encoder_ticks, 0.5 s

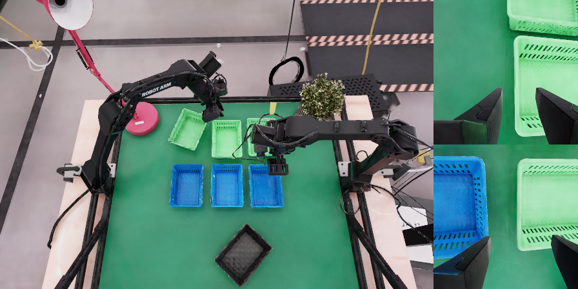R joints -10 92 73 -63 10 -11, 85 -159 122, 19 11 -98, 98 0 19, 49. L joints 39 130 111 -54 27 32, 257 15 104, -19 -52 -83, -98 0 22, 26. Camera -265 2 1005, 40 3 -92, 0 -100 -3
1936,3093,2877,1332,2161,1924,49,2497,3525,3317,1436,2357,2408,26

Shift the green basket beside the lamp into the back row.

1941,3080,2893,1302,2162,1928,50,2497,3526,3317,1436,2357,2409,27
